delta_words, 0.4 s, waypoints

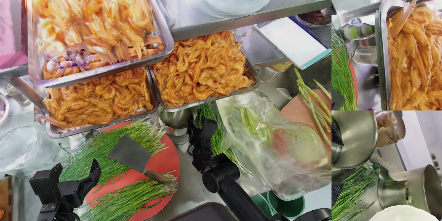R 148 907 412, 3 47 88, 97 19 -13, 49. L -279 692 160, -9 57 82, 99 -2 13, 103. Camera 1029, 0 90 44, 100 0 0

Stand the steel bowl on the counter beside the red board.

R right 3 down 24 away 44 tipaway 0 close 3
